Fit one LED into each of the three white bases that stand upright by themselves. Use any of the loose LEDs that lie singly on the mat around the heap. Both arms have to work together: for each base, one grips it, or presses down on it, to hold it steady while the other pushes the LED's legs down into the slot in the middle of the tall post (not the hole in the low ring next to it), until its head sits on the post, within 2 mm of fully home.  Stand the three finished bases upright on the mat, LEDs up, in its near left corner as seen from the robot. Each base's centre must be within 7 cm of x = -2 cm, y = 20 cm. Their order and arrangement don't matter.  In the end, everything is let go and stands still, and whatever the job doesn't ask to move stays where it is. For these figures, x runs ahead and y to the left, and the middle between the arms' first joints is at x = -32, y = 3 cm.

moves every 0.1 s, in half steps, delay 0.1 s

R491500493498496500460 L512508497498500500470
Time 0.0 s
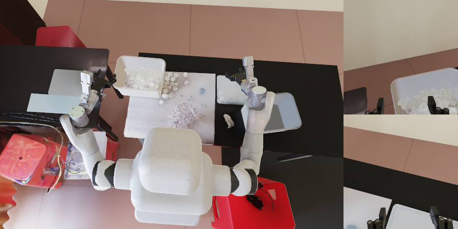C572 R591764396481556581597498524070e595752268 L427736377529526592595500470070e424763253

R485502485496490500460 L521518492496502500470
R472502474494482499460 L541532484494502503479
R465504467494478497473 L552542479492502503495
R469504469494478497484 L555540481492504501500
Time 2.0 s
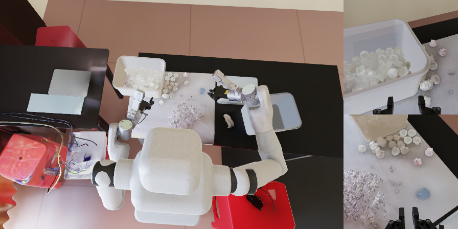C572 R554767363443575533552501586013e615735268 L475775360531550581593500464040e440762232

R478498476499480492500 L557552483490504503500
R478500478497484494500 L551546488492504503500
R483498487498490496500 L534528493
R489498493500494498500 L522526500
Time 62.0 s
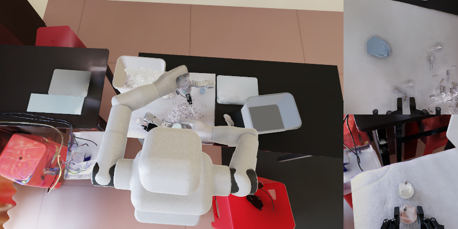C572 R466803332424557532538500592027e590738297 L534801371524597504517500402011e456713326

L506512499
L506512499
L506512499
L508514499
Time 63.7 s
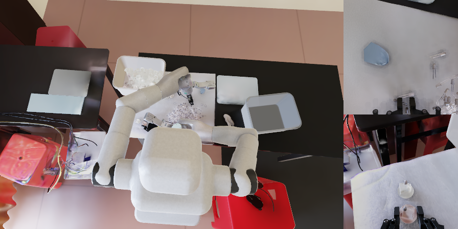C572 R466803332424557532538500592027e590738297 L536805371525597504517500402011e460715325

L496506496
R500502500500500500514 L498506496500502500489
R500502500500500500513 L498506496500502500488
R502502500500500498511 L498504496498500502495
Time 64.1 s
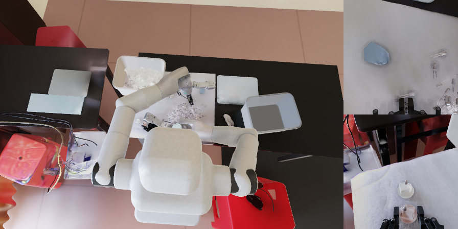C572 R466803332424556532538500592037e590738297 L535806371525597504517500401002e460715325

R504502502
R504502502
R504502504
R502502504
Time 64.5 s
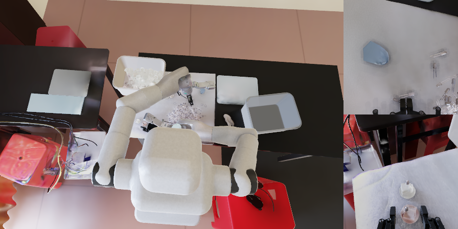C572 R466803331424557531538500593040e590738297 L535806371524597504517500402002e459715325

R508486501 L500486498
R514472499500502500500 L500472498500500498498
R538444503500508502500 L494436497503502486498
R559420509502512502500 L488410497506504475498
R572434518502514502500 L480420496506504473498
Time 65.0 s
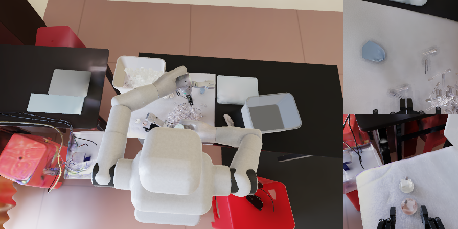C572 R473796330426558534542501591040e596735295 L534797369531595504516499401002e450713326

R572456522502514502500 L481442492506504473498
R574470524502516502500 L481454488504502476498
R550474518502512502500e537490469 L487468491503502484498
R550478518502512502500e535492465 L487468491502502482498
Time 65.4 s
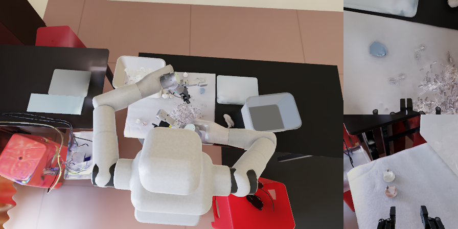C572 R486790333429558540550500587040e608730289 L530788367545589506514499401002e433713325

R560478517502514502500 L485464487504504478498
R574478522502516500500 L475460488504502476498
R552480518502512500500 L483470491503502484498
R550480520502512502500 L483470491503502484498
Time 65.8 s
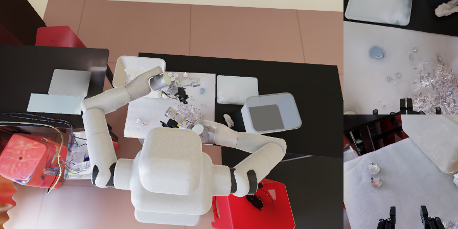C572 R498788335433558546557500582040e615727283 L526782365557582507512500401002e421714321

R560478521502514502500 L483464487502502478498
R574480526502516500500 L475460486502502476498
R550482520502512502500 L483472491503502484498
R548484526502512502500 L483472489503502484498
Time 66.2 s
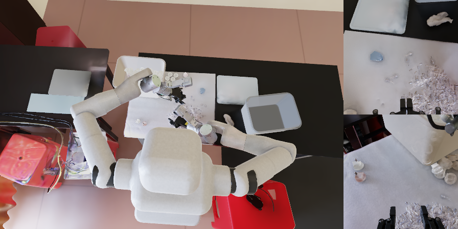C572 R509786338437558552564500577040e621722277 L522776362567574507510500401002e412714316

R557482531502514502500 L481464486502502478498
R570480540502516500500e525476466 L473462486502502476498
R547484528502510500500e516486473 L481474490501502484498
R541488535502512500500 L481474488501502484498
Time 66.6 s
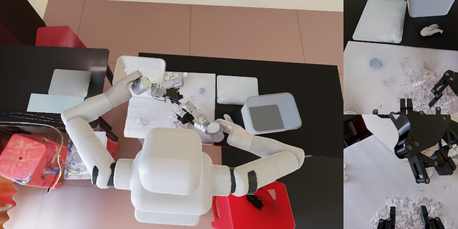C572 R520784344442558557570500571040e624718273 L518771360577564506509499400002e404715310

R544488548502514502500 L479466484502502478498
R556484563504516502500 L469466485502502476498
R538486547504510500500 L479476490501502484498
R527488554504512500500 L479478488503502484498e475510468
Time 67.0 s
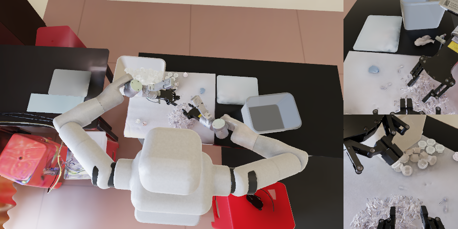C572 R528784352447558562576501565040e625717272 L514766357585553505507499400002e397716304

R522490566502514502500 L476470482502502478498e470512460
R523490580504516502500 L464474481502502476498
R513488557504510500500 L475482488501502484498
R503490558504510500500 L475486488501500486498
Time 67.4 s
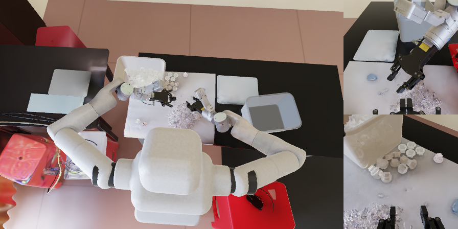C572 R533784363453559566582500558040e623719275 L509762353591540504504499400002e392717297

R498492572504512502500 L472478482502502480498
R495492585504516502500 L462482479500502476498
R495490561504510502500e474528522 L473488486501502484498
R489492559504510502500e470530523 L471496488501500486498
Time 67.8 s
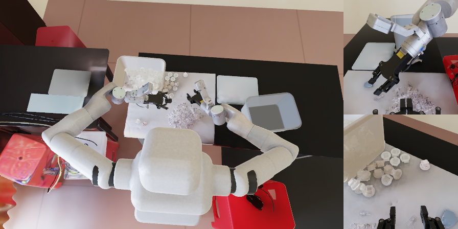C572 R534785374459558570586500551040e619722280 L504759349596528502502499400002e389717293

R492502567502514502500 L468490483502502480498
R487500577502514504500 L458496480500502476498
R489492559502510504500 L471498488501500484498
R489494559502510502500 L471502488499500486498
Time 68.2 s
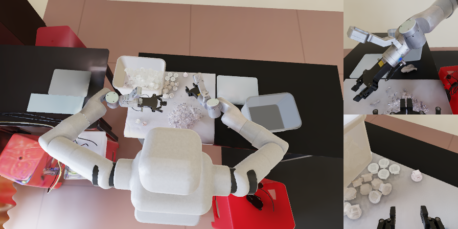C572 R533788387465558573590500543040e611728286 L497758345599514501501499400002e387718288

R490502569504514500500 L466498483500502480498
R489502581504516502500 L460506481500502478498
R487496557502510504500 L473506486501500486498
R488506549502508502500e460520520 L471508484501500484498
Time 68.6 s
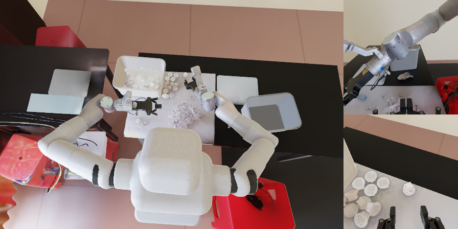C572 R532791398471559576594500535040e603732292 L491758341600501499499499400002e386720285

R490516547504508502500e455522518 L466504479500502478498
R487524539502508502500 L464512483498502480498
R490514527 L477506488499502486498
R490506519 L481504492501502488498
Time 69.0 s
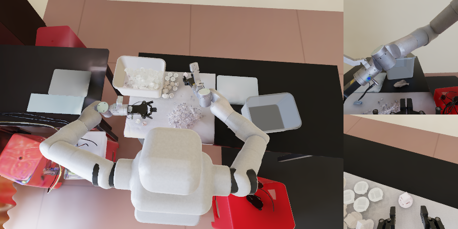C572 R531796405475558577595500531040e597735295 L485759337599488497497499400002e387723284

R493500517 L481502492501500486498
R495498512502502502500 L481504492501500488498
R495496512 L485502493501500490498
R495494510 L488500497501500492498
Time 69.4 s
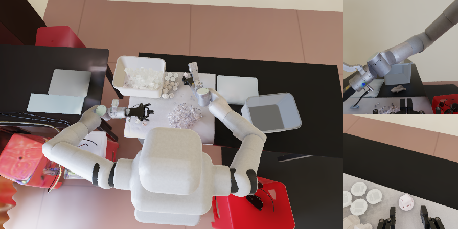C572 R530798406476558577595500530040e595735296 L481760335598480496496499400002e388725283

R495494510 L490500497499500494498
R497492508 L490498497501500494498
R497490506 L490498497501500492498
R497488506 L492498499501500494498
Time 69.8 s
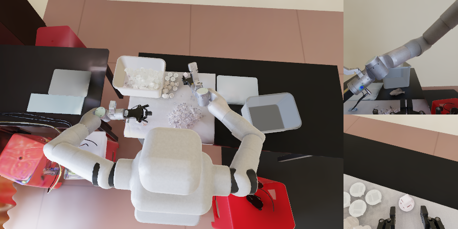C572 R530799407476558577595500530040e594736297 L479760333597476496495499400002e388727283

R497488506 L496500500
R497488506 L498496502
R497488506 L500496504
R497490506 L500494504
